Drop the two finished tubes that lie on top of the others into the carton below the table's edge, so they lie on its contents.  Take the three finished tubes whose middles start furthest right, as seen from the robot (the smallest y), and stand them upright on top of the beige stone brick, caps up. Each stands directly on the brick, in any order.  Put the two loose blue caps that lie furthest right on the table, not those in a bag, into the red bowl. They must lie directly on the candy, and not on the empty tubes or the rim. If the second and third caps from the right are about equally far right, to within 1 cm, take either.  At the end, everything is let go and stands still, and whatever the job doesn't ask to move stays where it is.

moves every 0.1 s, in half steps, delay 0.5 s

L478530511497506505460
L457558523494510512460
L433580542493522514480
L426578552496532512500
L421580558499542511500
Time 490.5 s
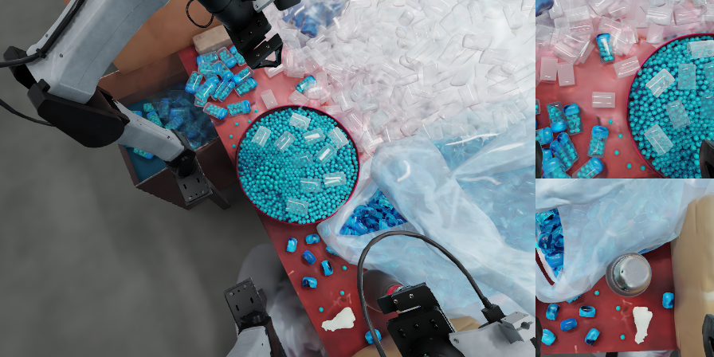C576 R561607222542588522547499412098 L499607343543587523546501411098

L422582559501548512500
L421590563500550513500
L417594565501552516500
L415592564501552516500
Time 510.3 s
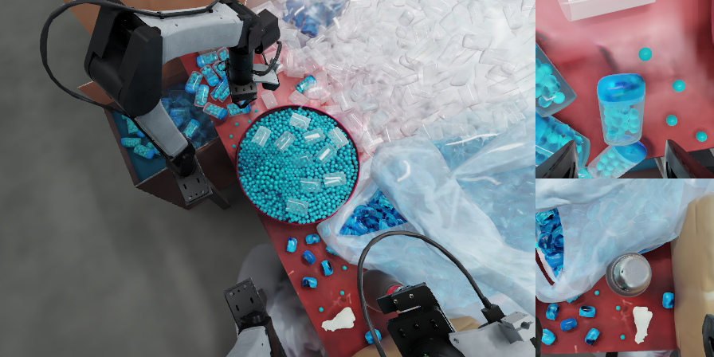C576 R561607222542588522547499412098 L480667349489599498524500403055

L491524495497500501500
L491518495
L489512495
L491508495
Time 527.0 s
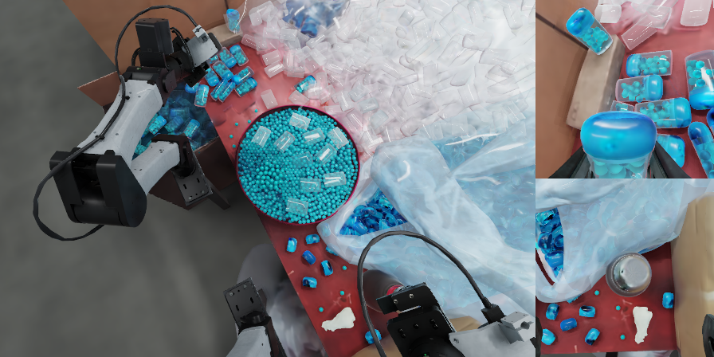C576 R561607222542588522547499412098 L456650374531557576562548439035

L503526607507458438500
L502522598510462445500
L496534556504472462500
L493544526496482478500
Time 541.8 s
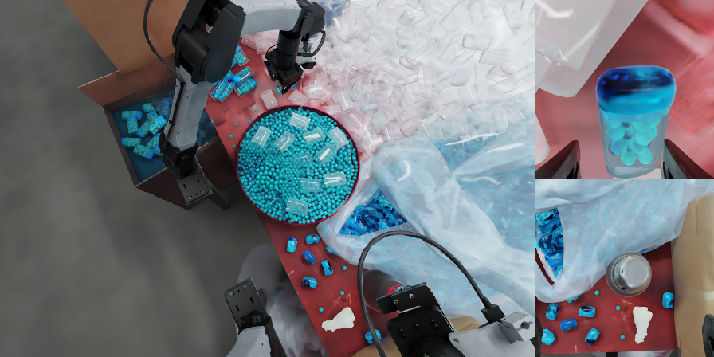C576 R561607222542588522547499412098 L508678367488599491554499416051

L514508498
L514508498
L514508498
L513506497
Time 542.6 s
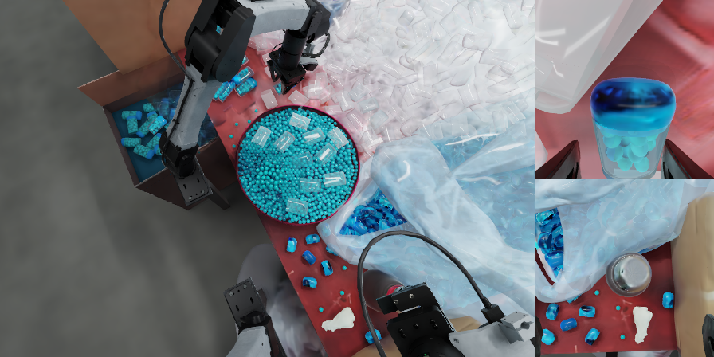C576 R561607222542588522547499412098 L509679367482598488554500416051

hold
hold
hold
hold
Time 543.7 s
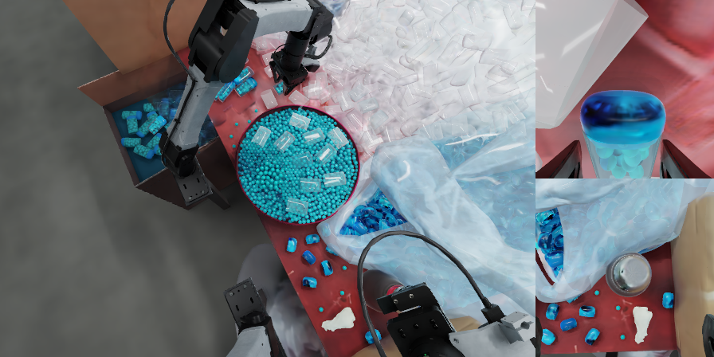C576 R561607222542588522547499412098 L510680367482598488554500416048

L500500500500500500490
L500500500500500500495
L500500500500500500495
L499474497500500500495
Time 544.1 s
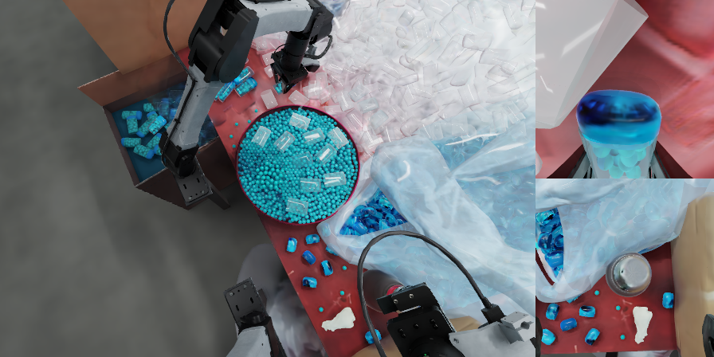C576 R561607222542588522547499412098 L510680367482598488554500416035

L497448496500500500505
L475432487511492497500
L453422478521484490500
L425422471538472483500
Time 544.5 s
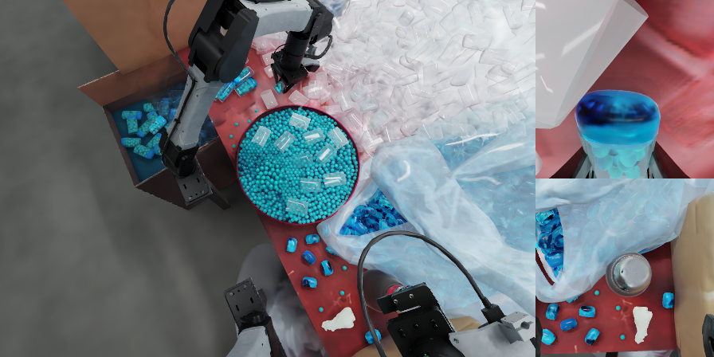C576 R561607222542588522547499412098 L510680367482598488554500416034

L413426478552464477500
L402440481557458477500
L394454484556454479500
L390464495557452480500
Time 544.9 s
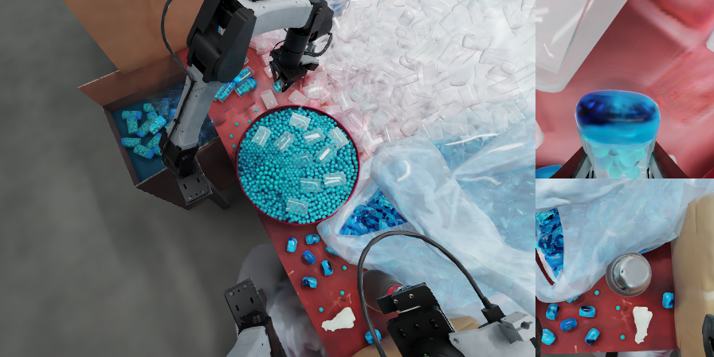C576 R561607222542588522547499412098 L507675365480597487555500416034

L389468501557450480500
L391472511557450482500
L392476518557450482500
L392484530556452484500
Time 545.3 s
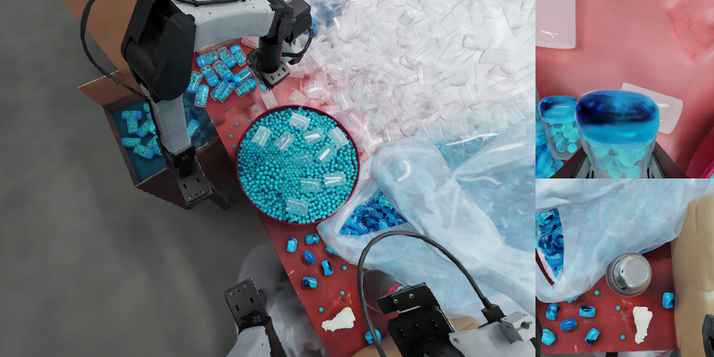C576 R561607222542588522547499412098 L497664360495599511567511427034

L391492536556454484500
L393504551554456487500
L395516561550458490500
L403530583548462491500
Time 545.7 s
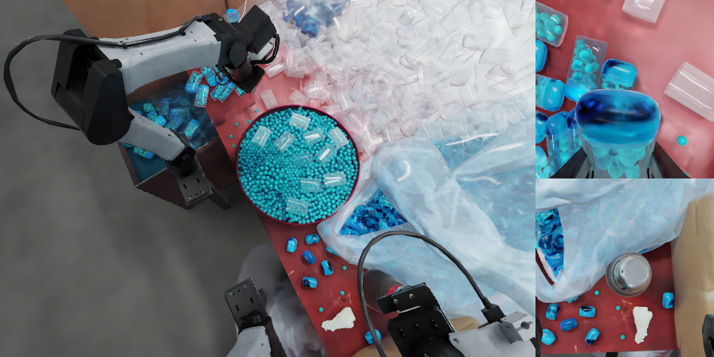C576 R561607222542588522547499412098 L482659360504591540584519449034

L409542597545468492500
L413548608541472494500
L416554607539474495500
L430544597539480493500
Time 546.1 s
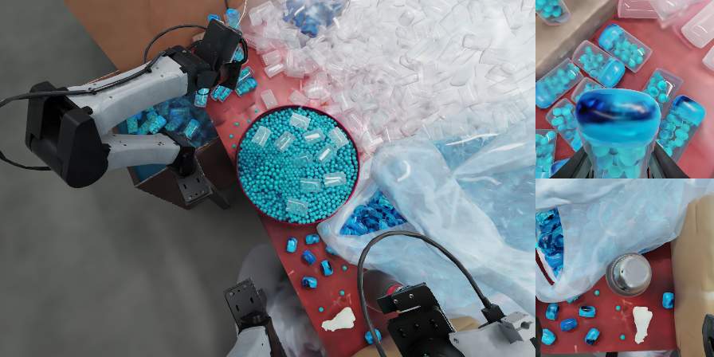C576 R561607222542588522547499412098 L469657369503573569596517477034

L441538584538484492500
L463544542519492498500
L480540512505498503500
L494518499
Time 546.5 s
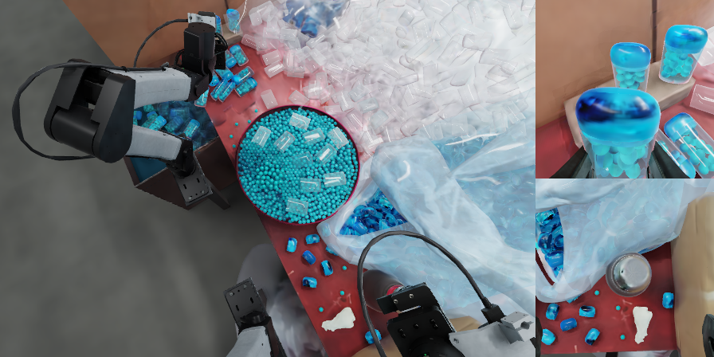C576 R561607222542588522547499412098 L455658392492543590600507505034

L495506497
L492500498503498504500
L492498503
L493498501
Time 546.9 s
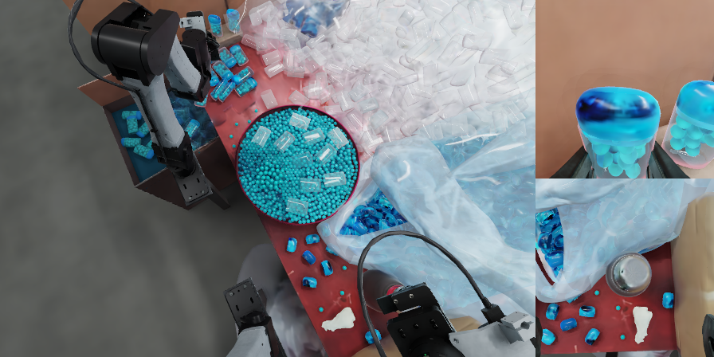C576 R561607222542588522547499412098 L447666405485526595599500516034

L493498501
L492498498
L492498498
L492498498
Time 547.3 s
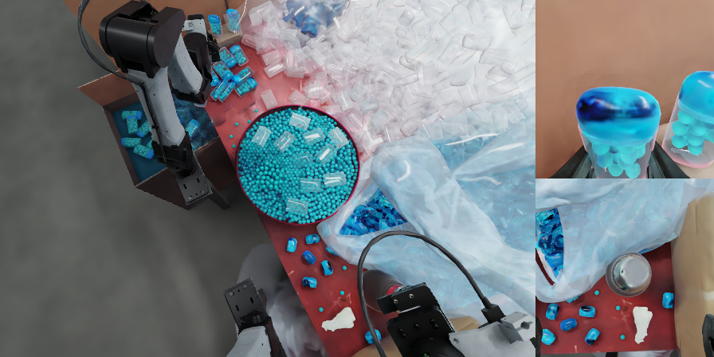C576 R561607222542588522547499412098 L447667405485523596599499516034

L492498498
L492498498
L495498497
L497498496
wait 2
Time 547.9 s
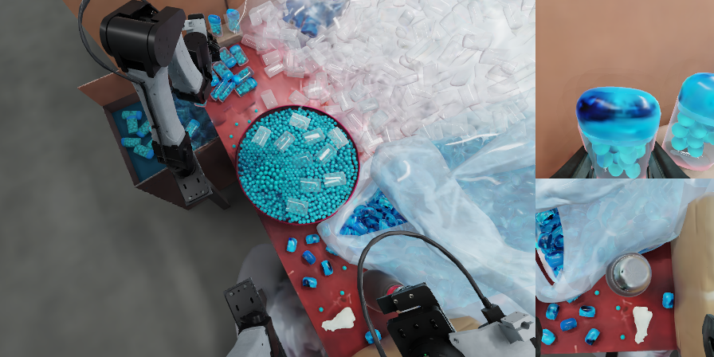C576 R561607222542588522547499412098 L447667406485523596599500516034

hold
hold
hold
L499498497503500499514
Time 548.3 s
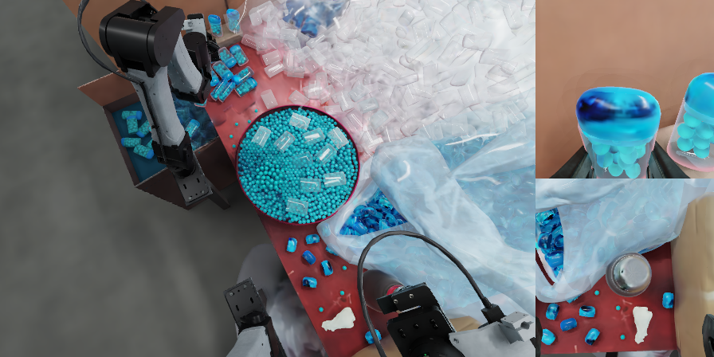C576 R561607222542588522547499412098 L446667406484523596599501516034

L499498497503500499512
L501500498500500500506
L501504498
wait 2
R481528479498512499460 L500486482500498500500
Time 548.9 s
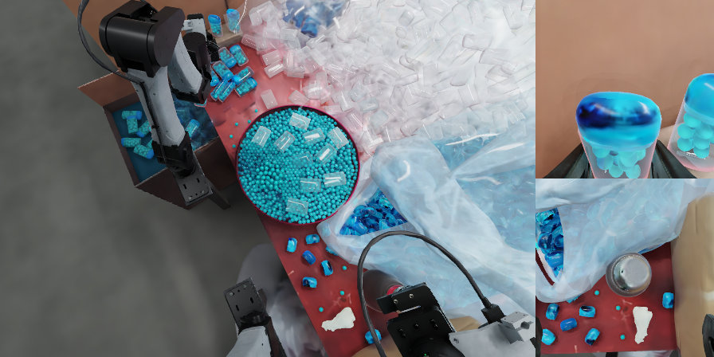C576 R561607222542588522547499412098 L446666406484522596599501516042

R464556457494526499460 L500470464503498499500
R449578433492544494468 L504448453507498499500
R453578417491558486486 L508438450507496499500
R459584409492568485493 L518450448
R464590407492572485500 L519454449505496498500
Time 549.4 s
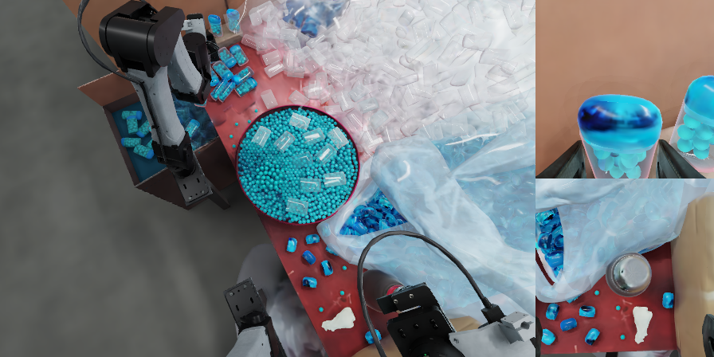C576 R561608222543588522547499411088 L446666405484523596599501516045

R469596412490572484500 L519470463504496497500
R471596416489574481500 L517476475505496496500
R478600424490574479500 L508486488505496496500
R486600432490572475500 L504492493503496495500
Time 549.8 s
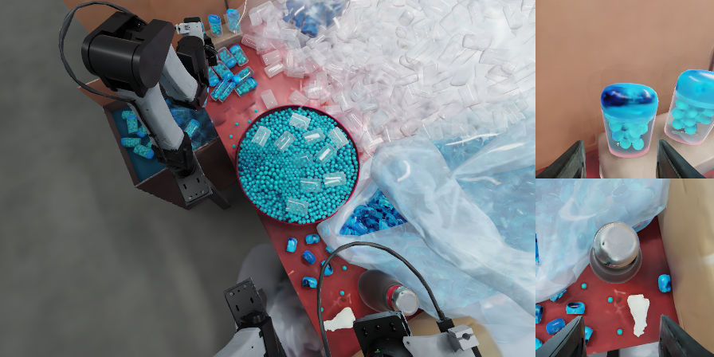C576 R553620214550586512530496405046 L446661397484524596599502516045

R500606448488570471500 L500494496503496495500
R511608461485568468500 L501492498503498495500
R529602479487564455500 L503492499503498495500
R539594489486564448500 L503492499
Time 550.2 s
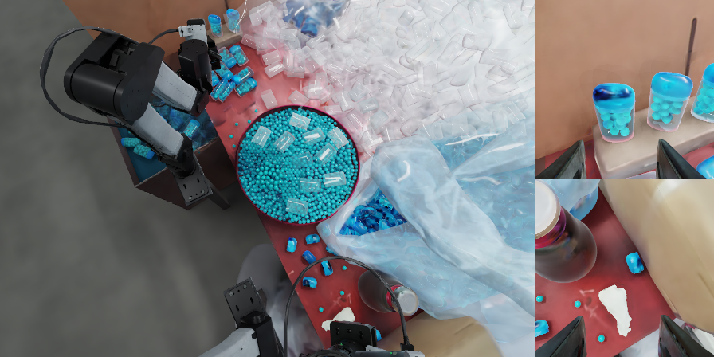C576 R548636203559581491497491400045 L450657391484523596599503515045

R536574487490556450500 L503494499
R530556482492550451500 L501496498
R524526474495536461500
R519510472497524476500
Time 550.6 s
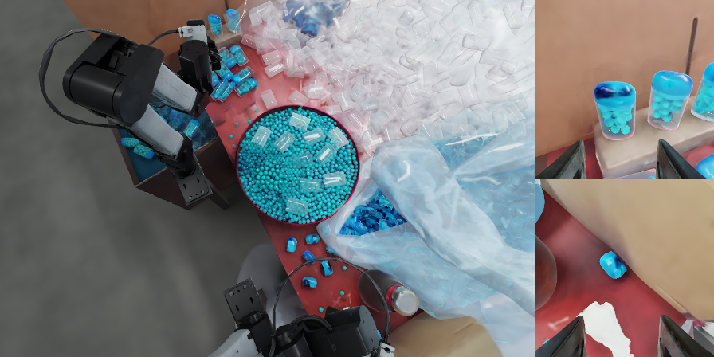C576 R551655200565571471468491406045 L450657391484523596599503516045

R507498472496514487500
R497500476493510496500
R491504478491508500500
R492502480491506500500
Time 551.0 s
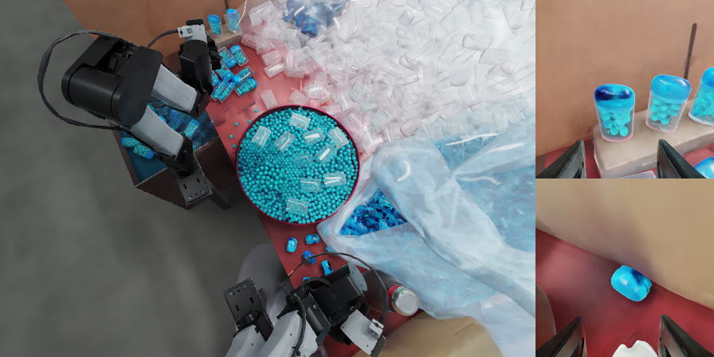C576 R559670202571554455446500416045 L450656391483523596599501517045

R491502482491506500500
R491500482493506501500
R494500486493506501500
R497500489
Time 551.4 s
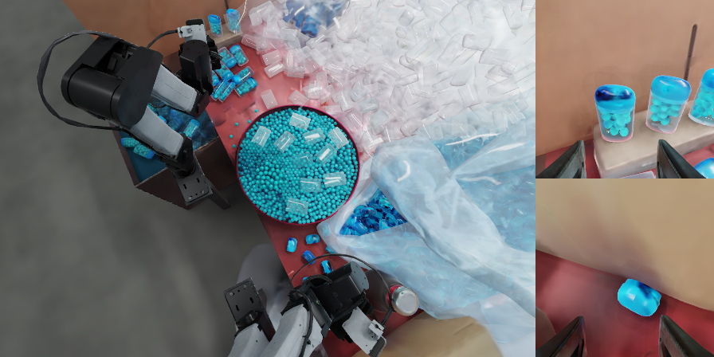C576 R562670202573550452442507419045 L450656391483522596599501517045

R496502494
R497502496
hold
hold
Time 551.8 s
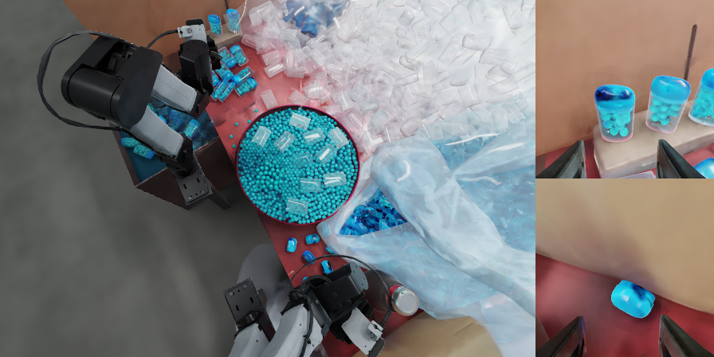C576 R562670200572548450440505420045 L450656390483522596599501517045

hold
hold
R499510497502498505500
R501520494502496510500
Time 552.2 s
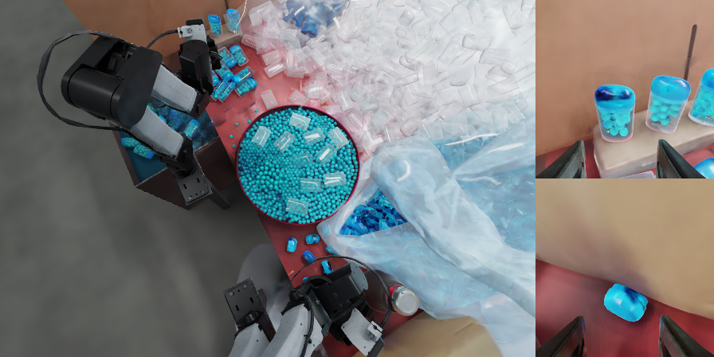C576 R561670199571547448439504421045 L450656390483522596599501517045

R511526492503494508500
R520528497504492506500
R517524502503490508500
R511518505500490509500
R509510509502490505500
R506506510503492504500
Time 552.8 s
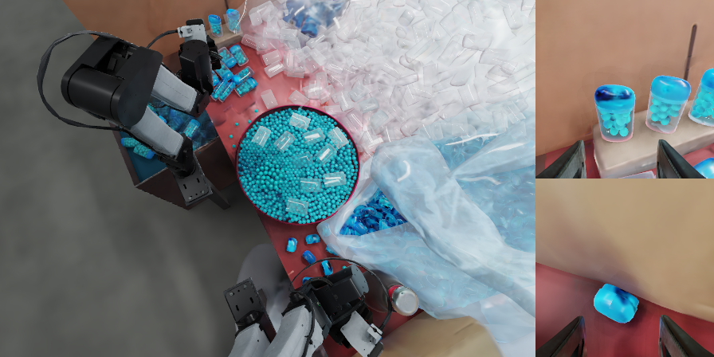C576 R561671197569548447438503422045 L450656390483522596599501517045

R504504509503492504500
R504504509504494502500
R506502510504494502500
R504502509
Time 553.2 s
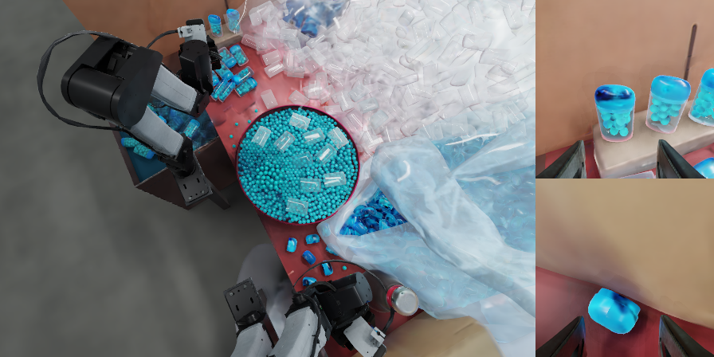C576 R563674196569549447438502421045 L450656390483522596599501517045

R504500506
R503498504
R503498504
hold
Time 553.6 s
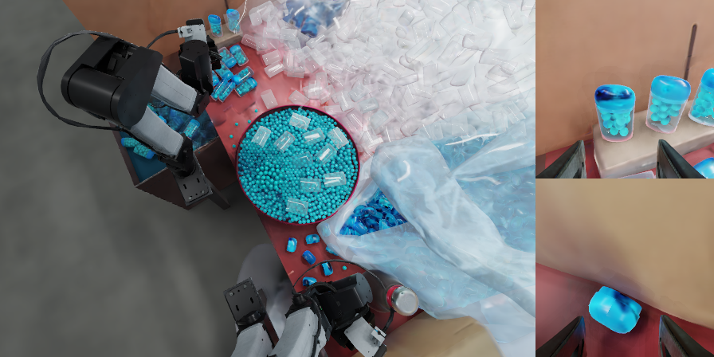C576 R563675196569550448440501420045 L450656390483523596599501517045

R502496501
hold
R502496501
hold
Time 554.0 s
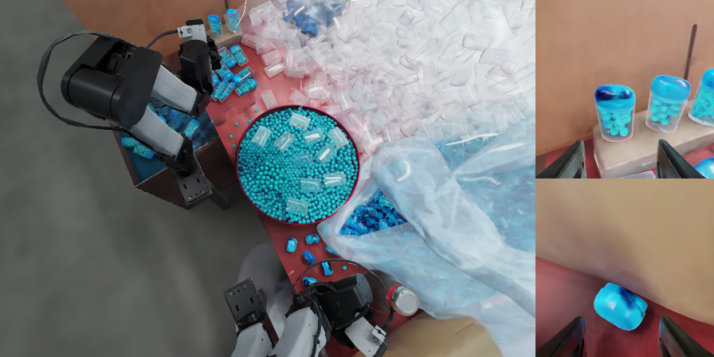C576 R563675197570552450441501419045 L450656390483523596599501517045

R502496501
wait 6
R505502498
R511506497
R513510493
R509518491
R509522491497498505500
R505520494496498507500
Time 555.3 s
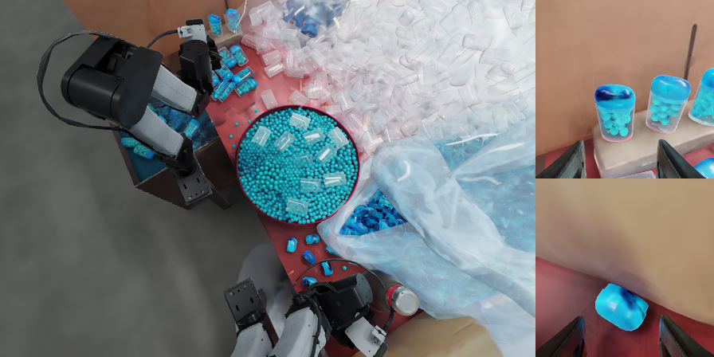C576 R564675197570551450441502419045 L450656390483523596599501517045

R501522494495496509500
R501520494498498508500
R499520493498498508500
R499520493498498508500
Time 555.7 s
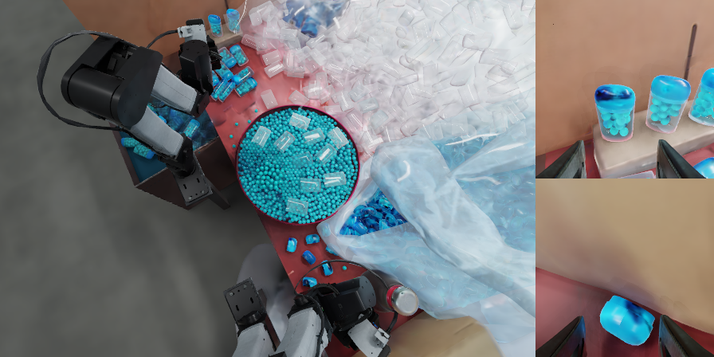C576 R566674196571549450440506420045 L450656390483523596599501517045

R499516493496498507500
R496516494496498507500
R495514493497500505500
R495514493497500505500
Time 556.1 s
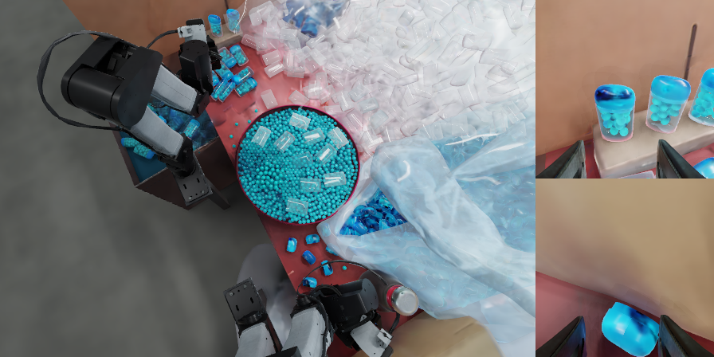C576 R568676196571550450440505420045 L450656390483523596599501517045

R495514493497500505500
R495514493497500505500
R492512494499500506500
R500500500500500500500
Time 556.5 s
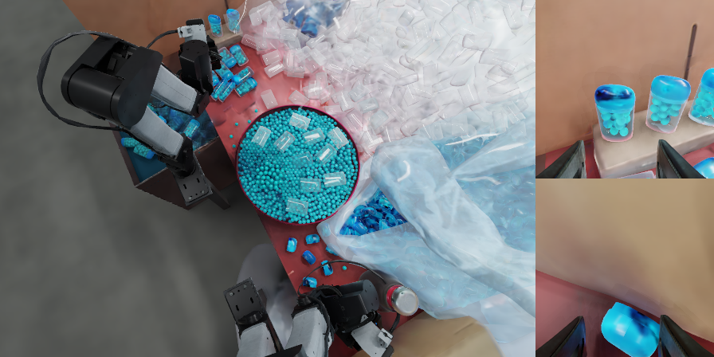C576 R568676196571550451441505419045 L450656390483523596599501517045

hold
hold
hold
hold
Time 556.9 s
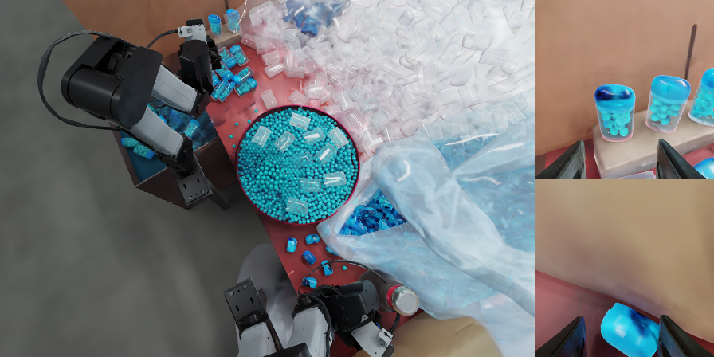C576 R568677195571550451441504419045 L450656390483523596599501517045

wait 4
R498504499
R498508499
R498508499500500500495
R496508498499500502495
R496506498499500502490
R498504499499500502490
R498504499499500502490
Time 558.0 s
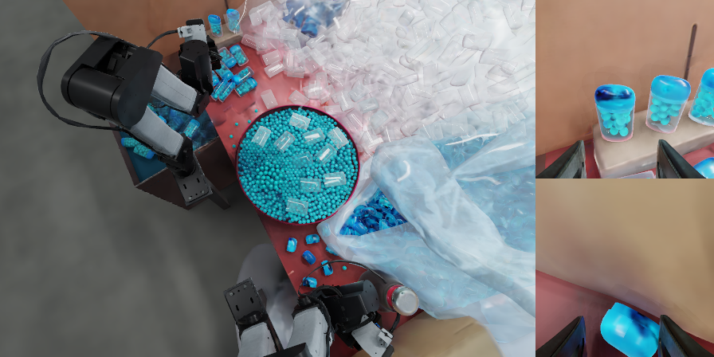C576 R568677195572550451441505419045 L450656390483523596599501517045

R498502499499500502490
R498502499499500502495
R498502499499500502495
R498502499499500502495
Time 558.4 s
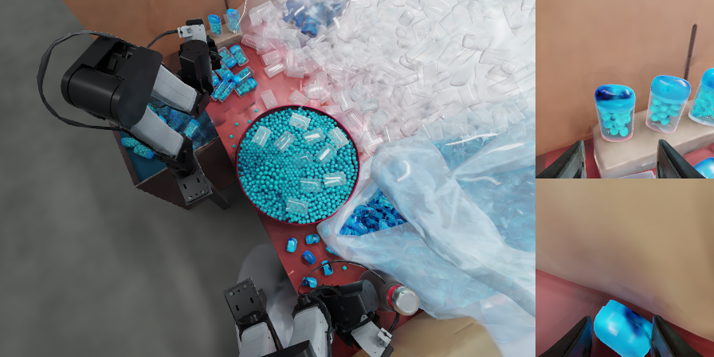C576 R568677195572550451441505419035 L450656390483523596599501517045

R498502499499500502505
hold
hold
R498464508502500492500
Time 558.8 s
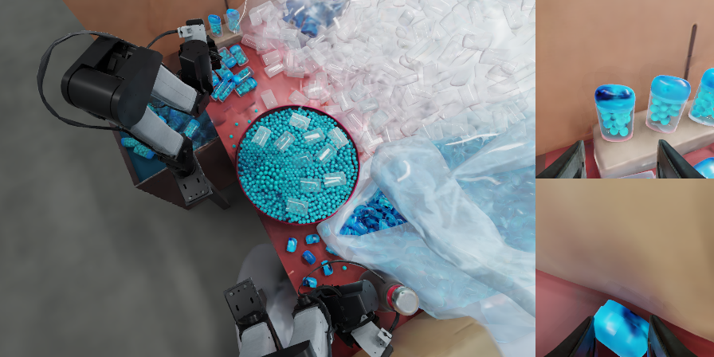C576 R568677195572550451441505419033 L450656390483523596599501517045

R496424516505502482500
R477392536512496481500
R465374551519490481500
R445374577530476486500
R428382596539466495500
R418396611542462501500
R414408624547462504500
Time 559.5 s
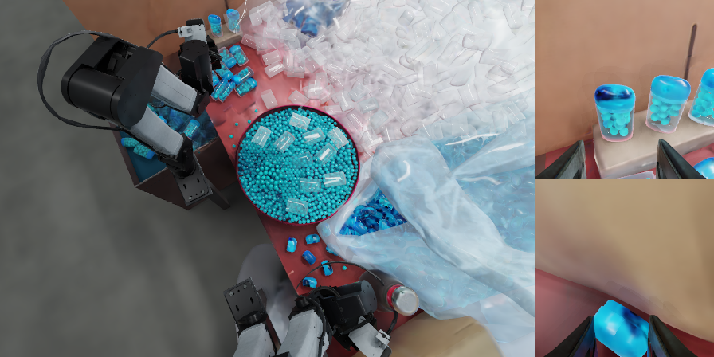C576 R564674195569552450442499419033 L450656390483523596599501517045

R413424635546468506500
R408436639545474509500
R408454648540478509500
R406466652537482510500
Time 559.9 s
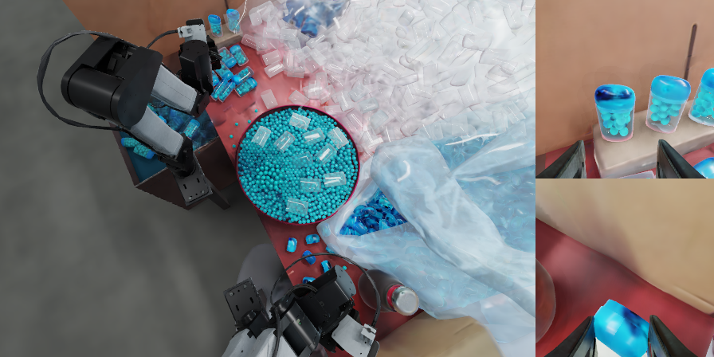C576 R550659204572559464457496410033 L450656390483523596599501517045

R412484655529486510500
R417494657522486509500
R425508659514484507500
R433514661509482505500
